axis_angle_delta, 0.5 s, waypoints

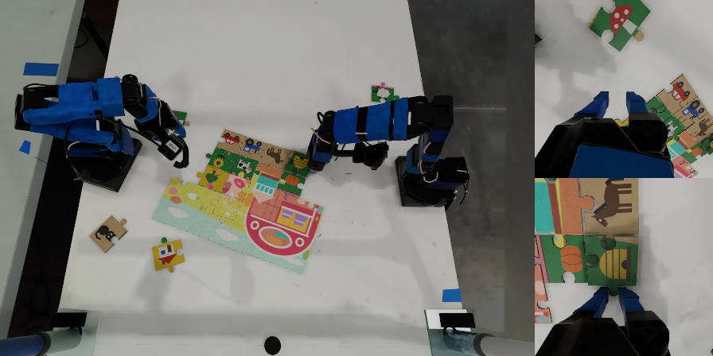R 29 -106 18, 0 1 -100, 96 -27 0, 10. L 46 180 57, 7 -19 -98, 55 -81 20, 17. Camera -262 -18 636, 37 2 -93, 8 -100 1

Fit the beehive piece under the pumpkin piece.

right position: -0.1 -0.1 -0.2; rotation: -0.92 0.09 0.39 0.1; gripper: 0.8
left position: 0.0 0.0 0.0; rotation: -0.94 -0.24 0.23 0.1; gripper: 1.7
